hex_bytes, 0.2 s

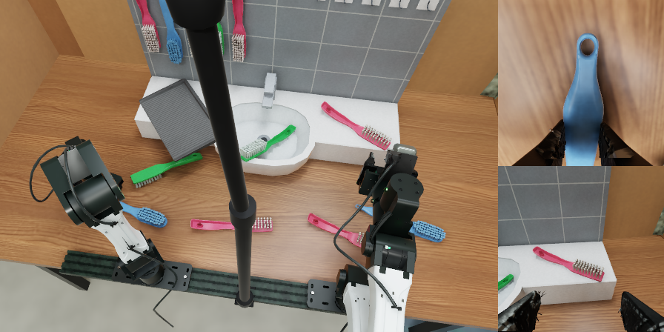R 302 695 428, 23 25 94, 97 1 -24, 57. L -407 967 456, -4 100 1, 35 1 94, 28. Camera 981, 0 86 51, 100 0 0

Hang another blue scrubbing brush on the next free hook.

8008008008008008006A691180B7138117E3801C24
